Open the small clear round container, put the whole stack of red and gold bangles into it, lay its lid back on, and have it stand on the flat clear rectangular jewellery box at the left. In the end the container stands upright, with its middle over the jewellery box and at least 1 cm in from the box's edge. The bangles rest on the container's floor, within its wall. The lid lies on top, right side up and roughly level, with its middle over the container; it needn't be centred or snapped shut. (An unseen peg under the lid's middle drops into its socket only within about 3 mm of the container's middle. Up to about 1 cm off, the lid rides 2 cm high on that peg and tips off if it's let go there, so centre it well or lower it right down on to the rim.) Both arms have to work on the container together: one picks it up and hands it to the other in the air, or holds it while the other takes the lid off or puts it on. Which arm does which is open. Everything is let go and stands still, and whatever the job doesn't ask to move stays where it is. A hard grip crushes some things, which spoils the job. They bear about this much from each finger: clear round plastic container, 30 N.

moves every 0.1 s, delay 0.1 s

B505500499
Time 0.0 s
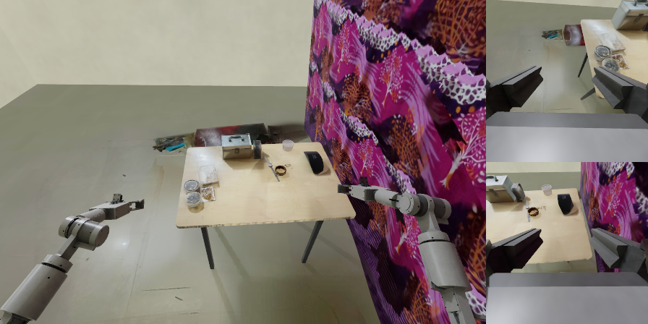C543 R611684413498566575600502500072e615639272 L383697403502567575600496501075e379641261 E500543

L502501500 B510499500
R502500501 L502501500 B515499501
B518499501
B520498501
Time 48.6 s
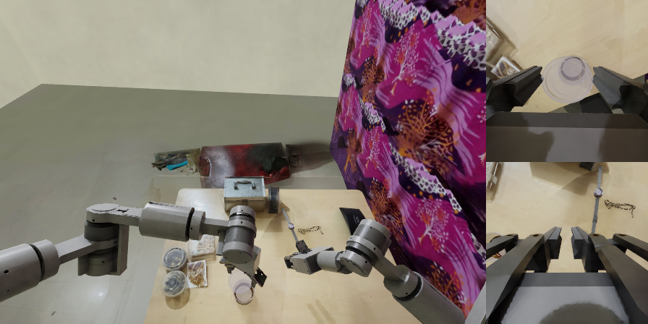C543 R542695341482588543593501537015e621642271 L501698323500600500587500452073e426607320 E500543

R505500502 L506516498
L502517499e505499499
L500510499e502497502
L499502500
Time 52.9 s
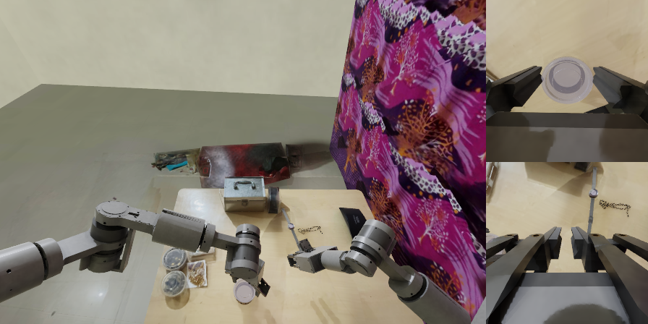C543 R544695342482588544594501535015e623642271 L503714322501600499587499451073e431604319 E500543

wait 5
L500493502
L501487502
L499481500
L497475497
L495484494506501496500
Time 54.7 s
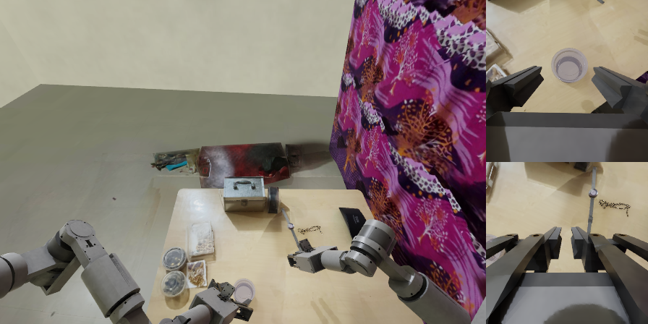C543 R544695342482588544594501535015e623642271 L496702313537579548582497443074e404621314 E500543

L489499485522504486500e475530461
L491501485518504487500e480525464
L495501486516503488500
L497505491512502492500
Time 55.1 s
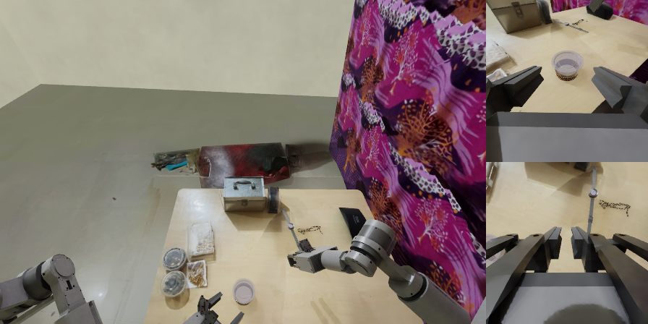C543 R544695342482588544594501535015e623642271 L492702307553553566578498438074e396631300 E500543

L496511493507502496500
L499514496503501498500
L501515500
L501508500
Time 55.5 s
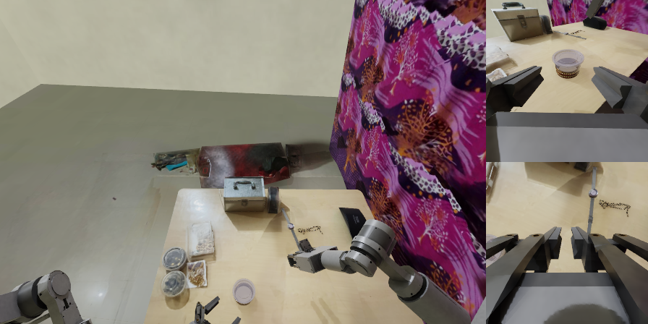C543 R544695342482588544594501535015e623642271 L490707306557543570577500437074e395635294 E500543

hold
hold
hold
L507503510
L514506518
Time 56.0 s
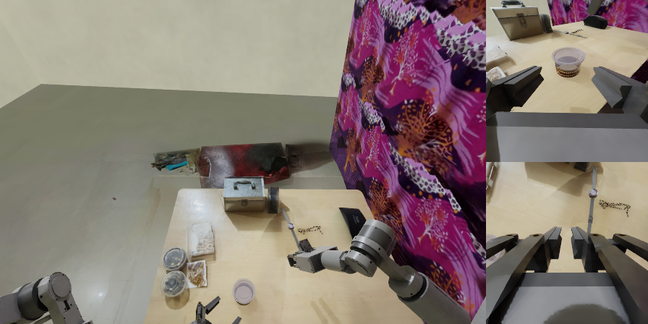C543 R544695342482588544594501535015e623642271 L491708306558543570577500436074e396635293 E500543

L515510519
L514514517
L513513515
L511510513
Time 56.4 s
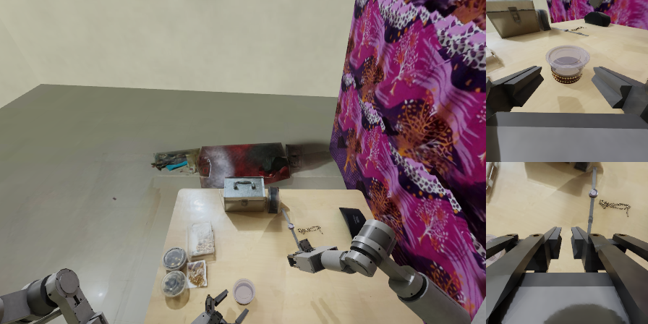C543 R544695342482588544594501535015e623642271 L497713313558543570577500436074e401634294 E500543

L510507511
L509504511
L508502510
L507501509e501501499
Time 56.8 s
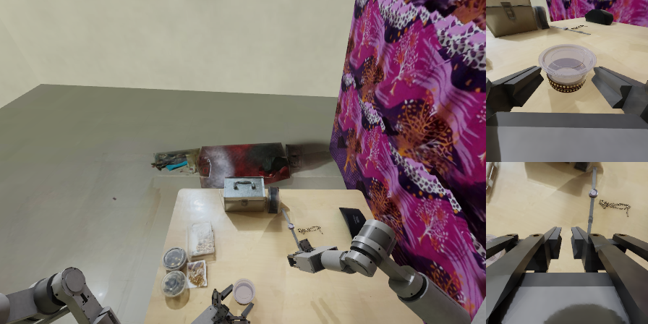C543 R544695342482588544594501535015e623642271 L501716318558543570577500436074e404633295 E500543

L504500505e499502498
hold
hold
hold
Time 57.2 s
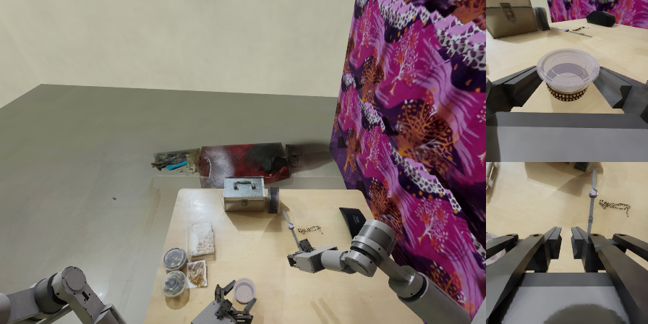C543 R544695342482588544594501535015e623642271 L503715321557543570578499437074e404633295 E500543

L500501500500500500495
L500501499500500500495
L500500499500500500495
L500500500500500500495
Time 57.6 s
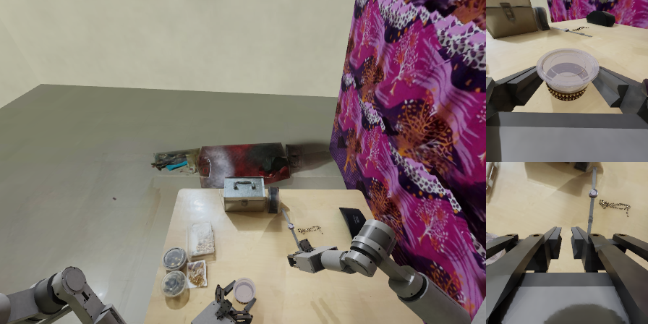C543 R544695342482588544594501535015e623642271 L503715321557543570578499437071e404633295 E500543

L500501500500500500495
L500501500500500500495
L500500500500500500507
hold
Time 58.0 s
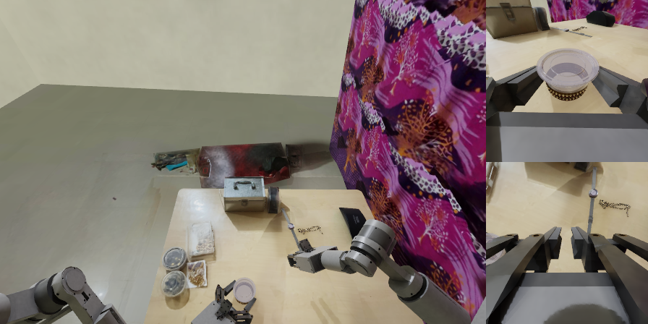C543 R544695342482588544594501535015e623642271 L503715321557543570578499437071e404633295 E500543

hold
hold
L498490502
L497478504501500501500
L496470505
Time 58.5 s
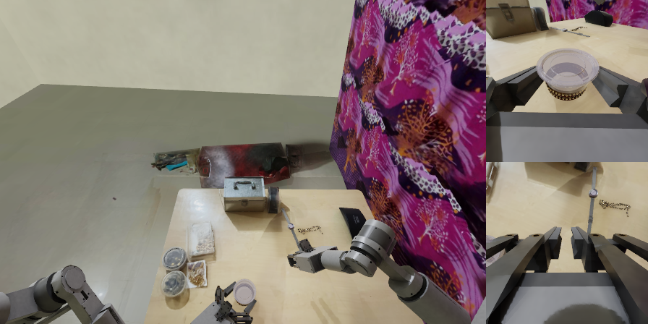C543 R544695342482588544594501535015e623642271 L503713320558543569577500436071e403632297 E500543

L496466506
L485475519500495499500
L474484530500491499500e478499505
L468493534500490500500e475500503
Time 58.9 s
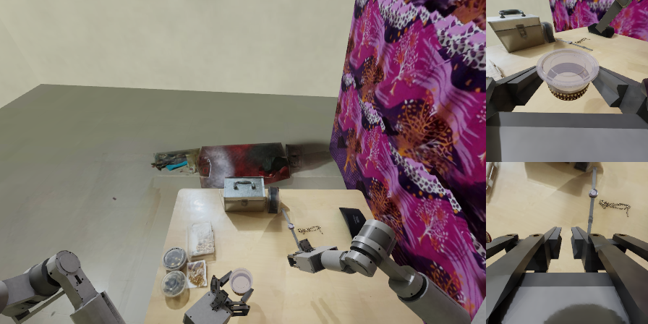C543 R544695342482588544594501535015e623642271 L498700326555542572580500440071e397630303 E500543

L466500536500490500500
L466501538500490500500
L466501538500490500500
L466501537500490500500
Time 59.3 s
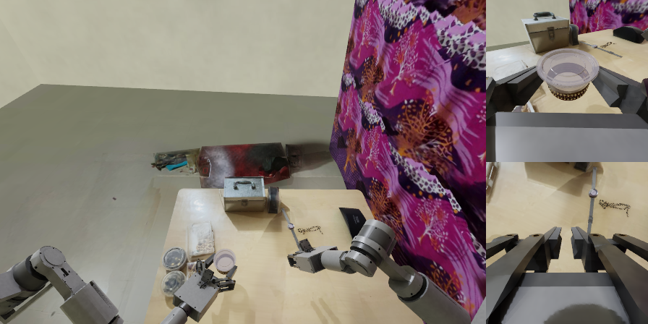C543 R544695342482588544594501535015e623642271 L484700342543542580588500452071e388628305 E500543

L466502537500491500500e480497502
L466501538500491500500e480497501
L466501537500490500500
L469503533500491500500
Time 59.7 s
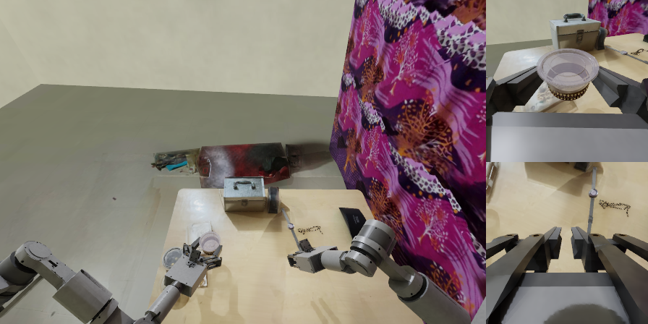C543 R544695342482588544594501535015e623642271 L469700358531542585594500466071e381626307 E500543

L473504530500491500500
L480509523500495500500
L486514516
L489514509
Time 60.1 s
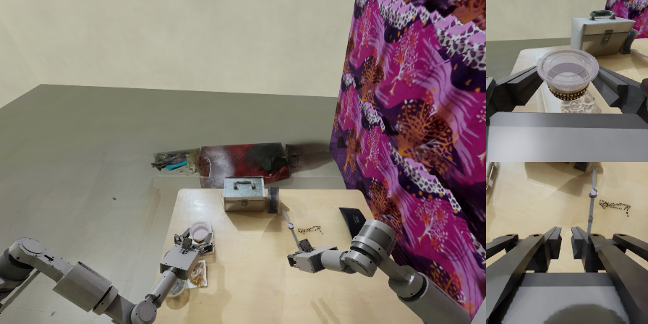C543 R544695342482588544594501535015e623642271 L458703370522543588597499476071e378625308 E500543

L493512504
L497507501
L499502500e497502496
Le496502497
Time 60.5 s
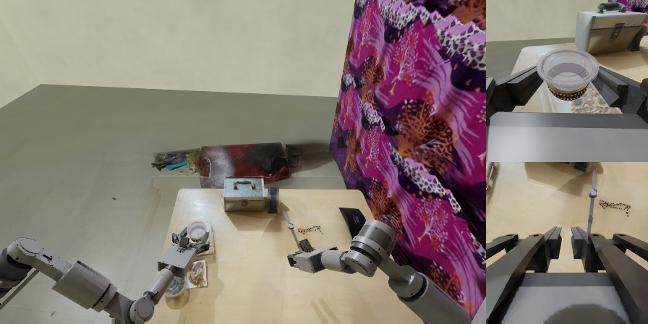C543 R544695342482588544594501535015e623642271 L456707372522542588597500475071e377625308 E500543

hold
hold
hold
L501502500
L502503499
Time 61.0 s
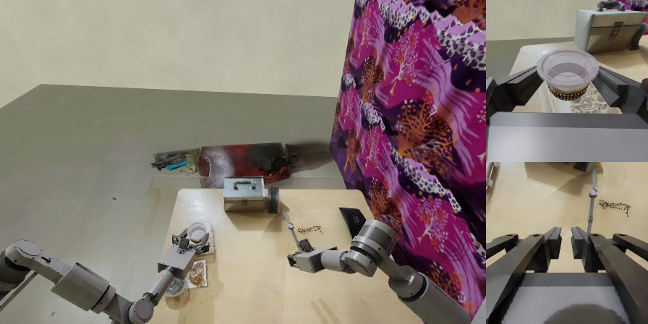C543 R544695342482588544594501535015e623642271 L455707372522543588597500475071e377626307 E500543

L502502499
L502502499
L502503499
L501503499
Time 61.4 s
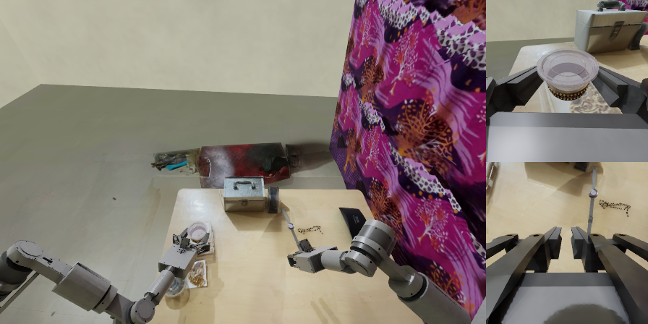C543 R544695342482588544594501535015e623642271 L456708372522542588597500475071e377626307 E500543

L500503500
L500503500
L500503500
L500503500
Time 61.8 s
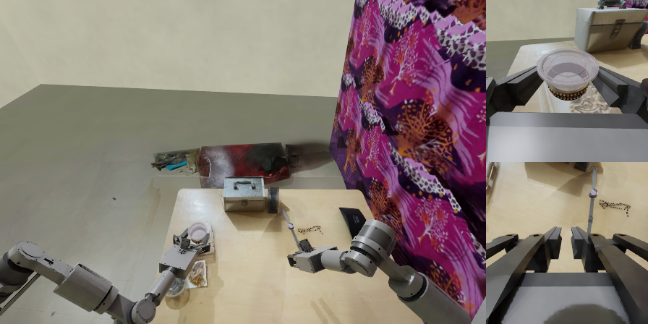C543 R544695342482588544594501535015e623642271 L456709372522542588597500476071e378626306 E500543

L501503499
L501503500
L500503500
L500503500
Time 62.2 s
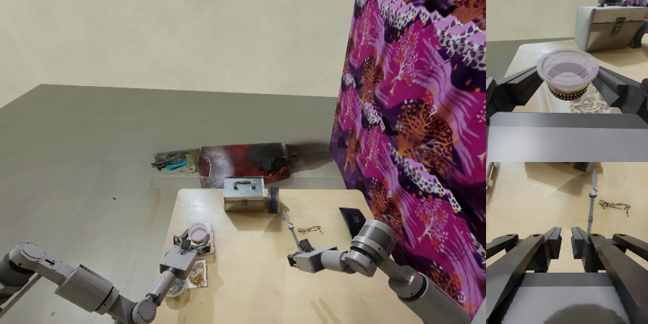C543 R544695342482588544594501535015e623642271 L456710372522542588597500476071e379627306 E500543

L500504500
L500500500
L500500500
L499501500
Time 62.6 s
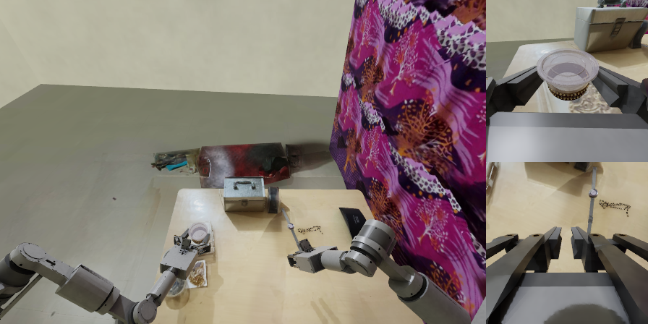C543 R544695342482588544594501535015e623642271 L456710372522541588597500475071e379627306 E500543

hold
hold
L500501500500500500514
hold
hold
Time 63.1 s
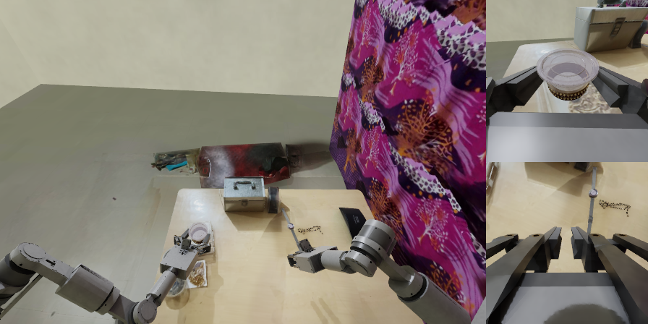C543 R544695342482588544594501535015e623642271 L457710372522542588597500475072e379627306 E500543

hold
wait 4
L497500494
L493499488501500501500
L493499485
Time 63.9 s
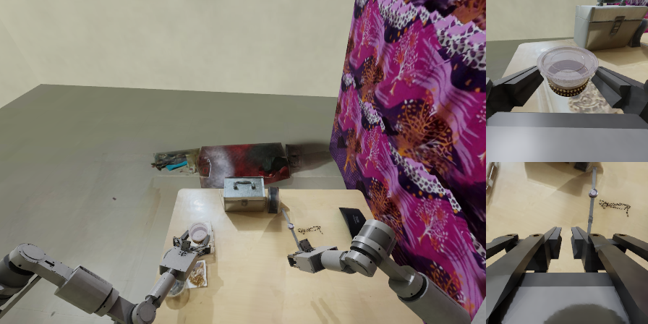C543 R544695342482588544594501535015e623642271 L456710370522542588597500475073e378627305 E500543

L495499484
L494492480
L493486476
L493480473
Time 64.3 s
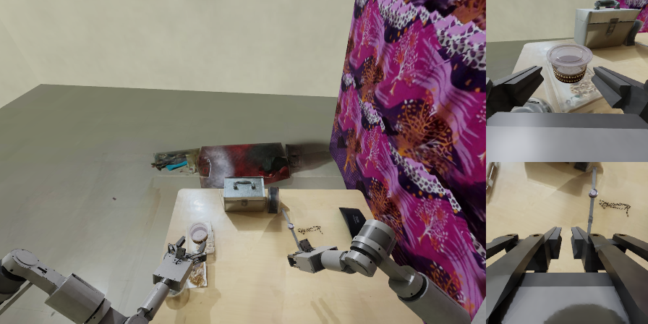C543 R544695342482588544594501535015e623642271 L453707362522542588597501475073e375628302 E500543

L492475470
L492474470e482504485
L492475470e483505483
L492479474
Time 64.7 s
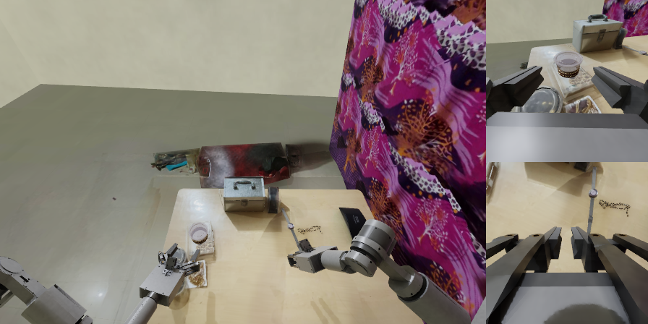C543 R544695342482588544594501535015e623642271 L450697349522542588597501475073e368629298 E500543

L494483479
L496488486
L497492491
L499496496
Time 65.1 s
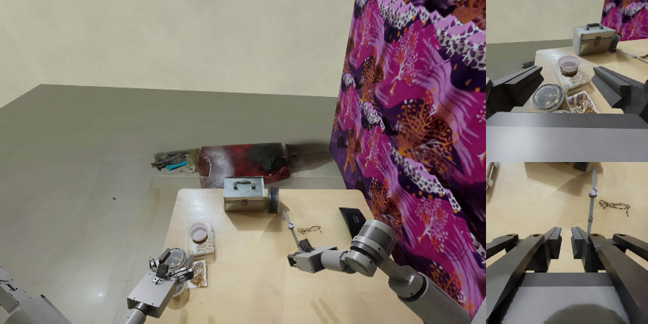C543 R544695342482588544594501535015e623642271 L448689342522541588597500476073e365630295 E500543

hold
hold
hold
hold
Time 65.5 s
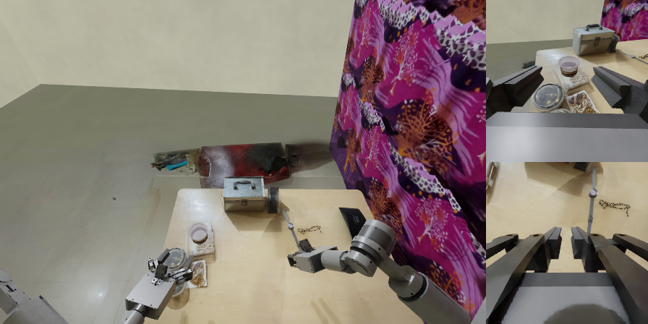C543 R544695342482588544594501535015e623642271 L448689341522541588597500476073e365630295 E500543

hold
hold
hold
hold
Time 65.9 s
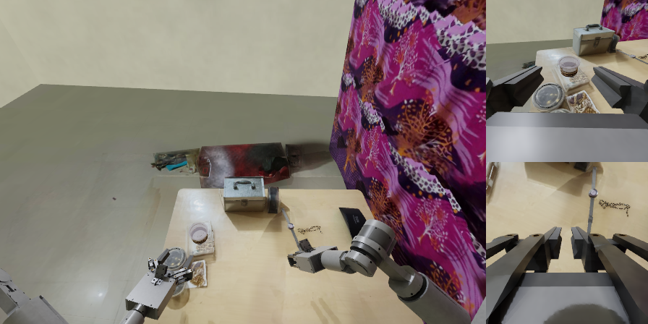C543 R544695342482588544594501535015e623642271 L448689341522541588597501475073e365630295 E500543

hold
hold
hold
hold
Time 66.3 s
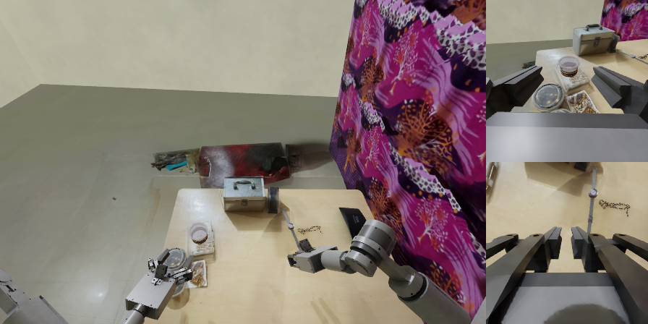C543 R544695342482588544594501535015e623642271 L448689341522541588597501475073e365630295 E500543

hold
hold
hold
hold
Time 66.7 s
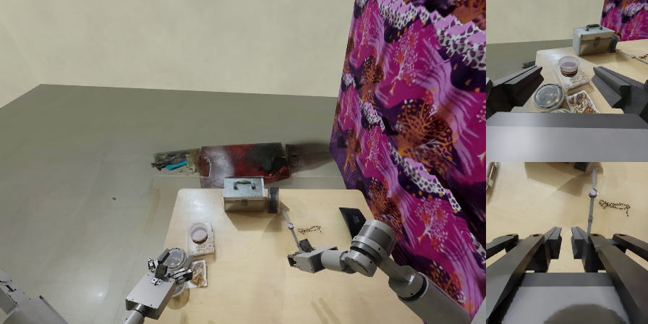C543 R544695342482588544594501535015e623642271 L448689341522541588597501475073e365630295 E500543

done
